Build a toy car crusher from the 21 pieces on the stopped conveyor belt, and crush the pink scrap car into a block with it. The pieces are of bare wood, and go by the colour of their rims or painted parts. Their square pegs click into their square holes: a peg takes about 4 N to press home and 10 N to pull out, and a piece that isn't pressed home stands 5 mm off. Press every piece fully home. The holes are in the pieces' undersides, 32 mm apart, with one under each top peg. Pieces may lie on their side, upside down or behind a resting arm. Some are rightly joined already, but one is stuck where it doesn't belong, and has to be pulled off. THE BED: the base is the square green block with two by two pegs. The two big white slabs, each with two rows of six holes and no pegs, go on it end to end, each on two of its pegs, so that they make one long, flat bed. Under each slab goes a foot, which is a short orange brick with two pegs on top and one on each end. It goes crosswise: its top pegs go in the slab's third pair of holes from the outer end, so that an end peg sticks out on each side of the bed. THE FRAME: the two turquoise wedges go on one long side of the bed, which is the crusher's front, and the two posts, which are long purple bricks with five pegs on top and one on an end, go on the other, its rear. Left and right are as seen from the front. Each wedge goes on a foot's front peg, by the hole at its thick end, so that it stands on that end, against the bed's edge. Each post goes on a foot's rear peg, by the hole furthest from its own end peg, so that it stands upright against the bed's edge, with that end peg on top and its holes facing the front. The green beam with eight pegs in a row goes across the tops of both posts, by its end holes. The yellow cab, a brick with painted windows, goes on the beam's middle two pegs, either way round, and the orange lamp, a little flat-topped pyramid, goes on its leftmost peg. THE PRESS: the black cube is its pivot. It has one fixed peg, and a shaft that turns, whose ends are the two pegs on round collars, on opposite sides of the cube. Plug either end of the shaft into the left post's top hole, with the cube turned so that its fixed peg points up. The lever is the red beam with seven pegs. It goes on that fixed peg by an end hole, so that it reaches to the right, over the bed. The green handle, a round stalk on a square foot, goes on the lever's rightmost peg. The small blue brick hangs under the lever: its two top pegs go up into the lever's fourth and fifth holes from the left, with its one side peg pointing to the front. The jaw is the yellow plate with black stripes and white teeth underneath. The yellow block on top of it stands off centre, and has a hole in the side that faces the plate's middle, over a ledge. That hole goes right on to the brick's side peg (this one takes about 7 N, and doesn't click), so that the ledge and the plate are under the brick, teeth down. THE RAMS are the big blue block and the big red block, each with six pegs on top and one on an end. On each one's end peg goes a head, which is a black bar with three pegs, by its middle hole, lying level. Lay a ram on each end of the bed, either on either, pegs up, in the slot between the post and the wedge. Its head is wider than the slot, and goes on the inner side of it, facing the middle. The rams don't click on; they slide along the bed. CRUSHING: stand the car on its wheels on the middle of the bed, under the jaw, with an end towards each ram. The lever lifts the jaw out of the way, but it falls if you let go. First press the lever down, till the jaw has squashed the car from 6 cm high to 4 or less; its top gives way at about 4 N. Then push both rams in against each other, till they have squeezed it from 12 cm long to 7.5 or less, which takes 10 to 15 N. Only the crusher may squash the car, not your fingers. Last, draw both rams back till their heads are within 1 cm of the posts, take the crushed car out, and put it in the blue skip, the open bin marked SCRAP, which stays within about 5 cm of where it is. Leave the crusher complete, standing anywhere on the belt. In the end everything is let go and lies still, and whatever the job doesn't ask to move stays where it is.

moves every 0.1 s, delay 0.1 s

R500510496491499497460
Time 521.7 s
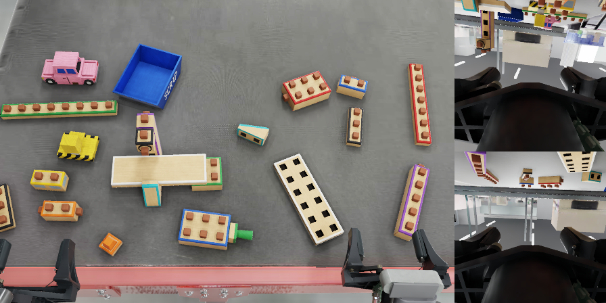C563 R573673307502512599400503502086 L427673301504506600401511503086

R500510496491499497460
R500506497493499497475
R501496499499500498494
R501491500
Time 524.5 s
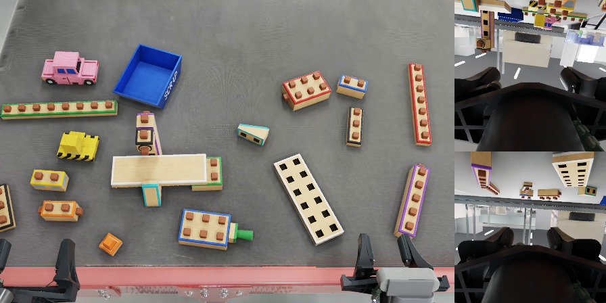C563 R573678306502522598400506501047 L427673301504506600401511503086

R500495500
R500504495492499496500
R500504495492499496500
R500502496494499497500
R500498499
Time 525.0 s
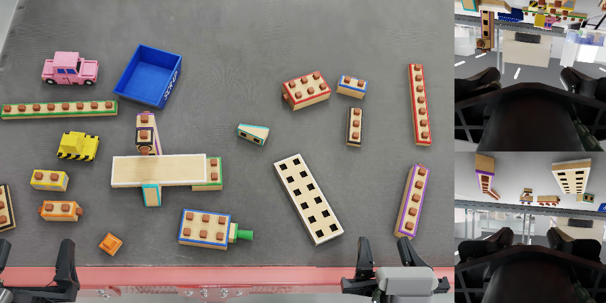C563 R573680304502529596400508500047 L427673301504506600401511503086

R500496500
R500495500
R501495500
R501495500
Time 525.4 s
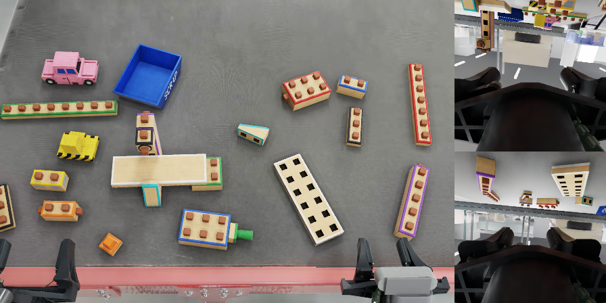C563 R573680304502529596400509499047 L427673301504506600401511503086

R500495500
R500496500
R500496500
R500495500
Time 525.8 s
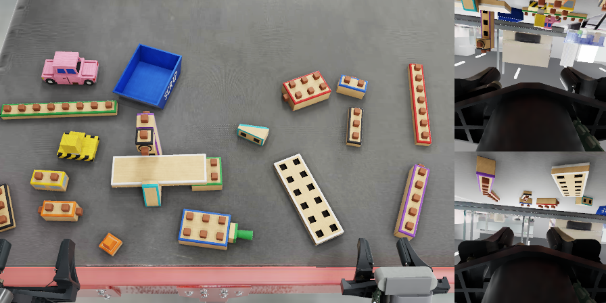C563 R573680304501529596400509499047 L427673301504506600401511503086

R500495500
R501496500
R501495500
R501495500
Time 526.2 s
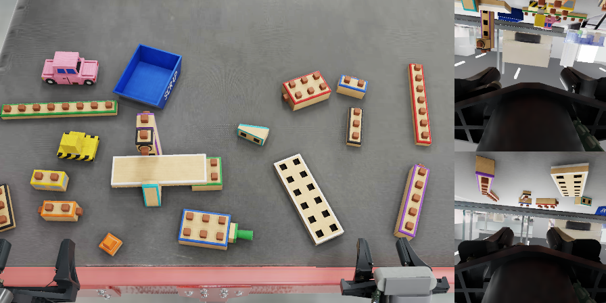C563 R573680304501529596400509499047 L427673301504506600401511503086

R501495500
R501495500
R500495500
R500495500
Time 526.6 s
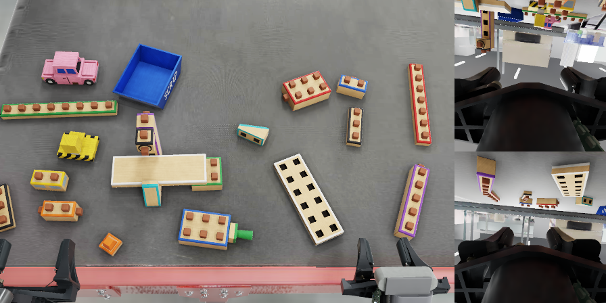C563 R573680304502529596400509499047 L427673301504506600401511503086

R500495500
R500495500
R500495500
R501495500
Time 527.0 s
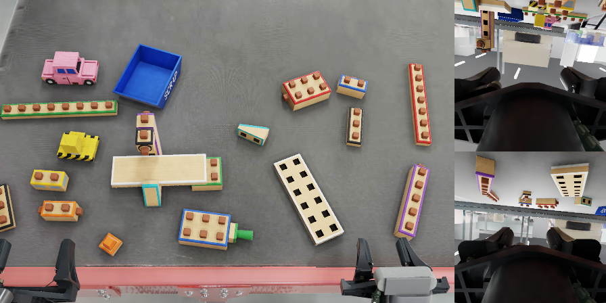C563 R573680304501529596400509498047 L427673301504506600401511503086

R501495500
R501497500
R501497500
R501497500
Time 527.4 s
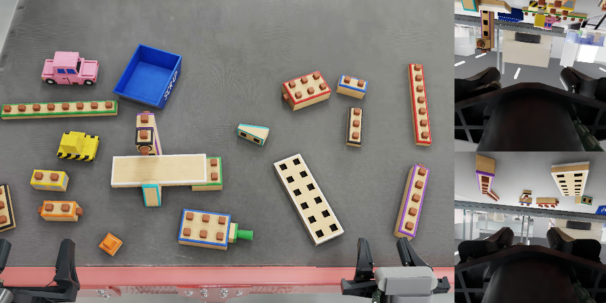C563 R573679304501529596400509499047 L427673301504506600401511503086

R501497500
R500497500
R499498501498500501500
R498499503496500503500
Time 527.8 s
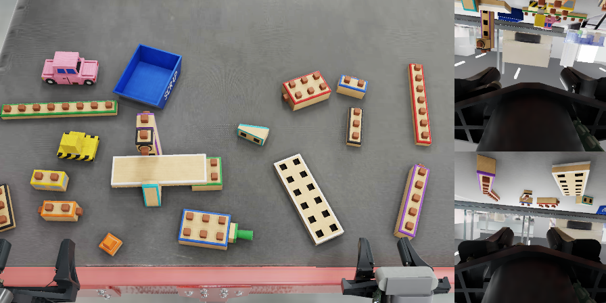C563 R573679304502529596400509499047 L427673301504506600401511503086

R497503504493500507500
R496507505490501510500
R494511505487501513500
R493514505485502516500
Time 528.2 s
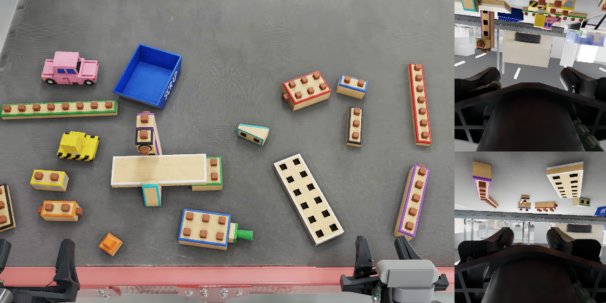C563 R572681305500538593400500500047 L427673301504506600401511503086

R491515504484503517500
R490515504484504518500
R489515503485504518500
R488515503485505518500
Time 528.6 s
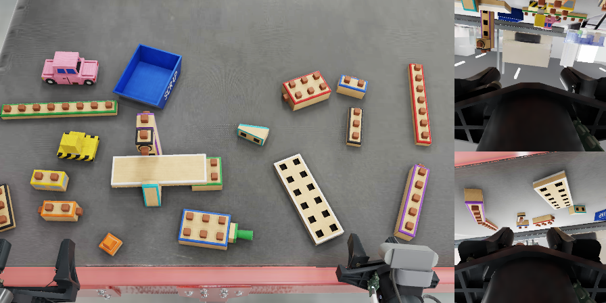C563 R569685306496551586401485504047 L427673301504506600401511503086

R488514503485506518500
R487513503484506518500
R487512502484507518500
R486511502485508517500
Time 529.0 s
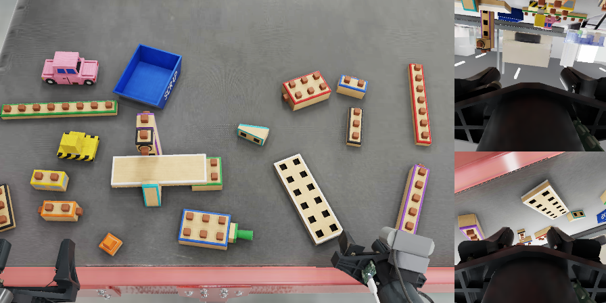C563 R566689307490563577407468515047 L427673301504506600401511503086

R485510501485508517500
R485510501485509517500
R486509501484509516500
R484509501484509516500
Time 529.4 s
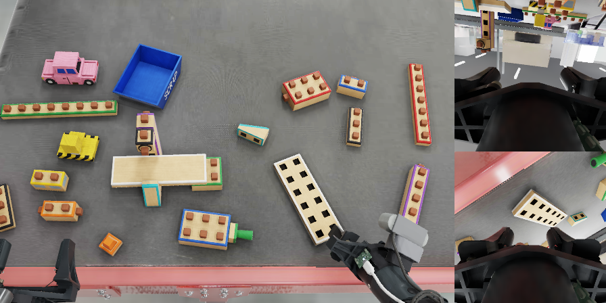C563 R561691308485572568416454530047 L427673301504506600401511503086

R483508501484510516500
R482507500484510516500
R482507500484511516500
R480506499484511516500
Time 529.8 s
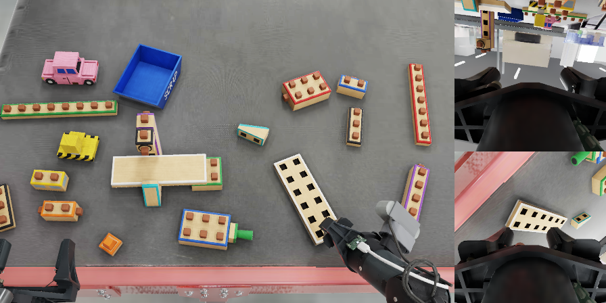C563 R556692310479578559429447547047 L427673301504506600401511503086

R479505497484511516500
R479505496483511516500
R478504495482510516500
R476503493482510516500
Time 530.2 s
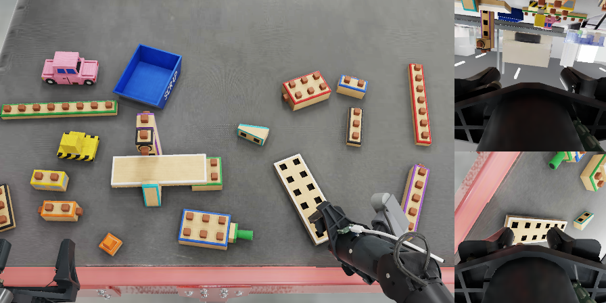C563 R550693311473582550446444563047 L427673301504506600401511503086

R474501491482510516500
R474501489481510515500
R473500490480510515500
R473500490480510515500
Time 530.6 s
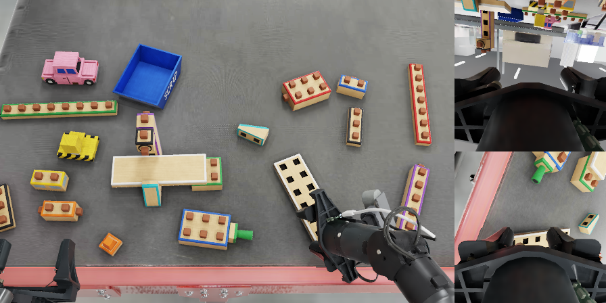C563 R542693312465586538467451580047 L427673301504506600401511503086

R472499490480510515500
R472498489479510514500
R472499491479510513500
R472500491479511513500
